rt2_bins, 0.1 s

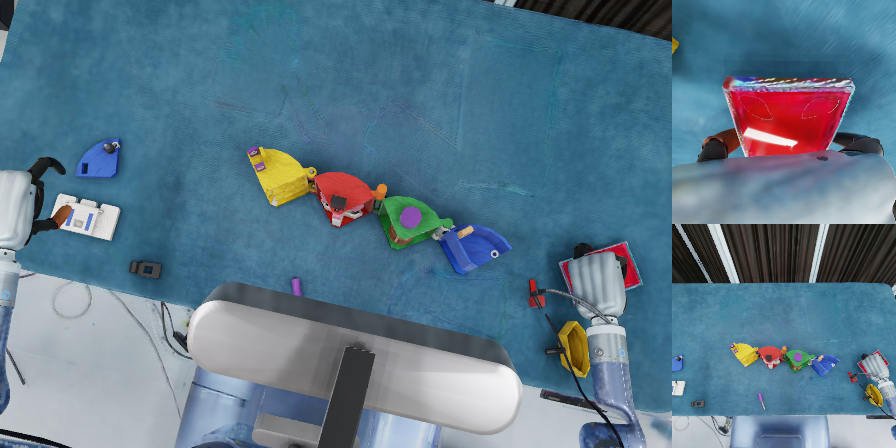R 433 -441 19, 33 -44 -83, 85 53 5, 82, tips 0 83 131, -8 153 136, -13 79 74, -29 85 66, -47 88 59. L 332 440 226, 46 -38 -80, 88 23 40, 46, tips -1 96 120, 14 138 136, 23 76 92, 36 81 76, 55 87 71. Camera 216 -5 1103, 18 4 -98, 23 -97 0

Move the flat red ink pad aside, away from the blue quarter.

0 128 128 127 128 128 127 162 128 128 128 128 128 128 128 128 128 128 128 128 128 128 128 128 128 128 128 128 128 128 128 128 128 128 128 128 128 128 128 128 128 128 128 128 128
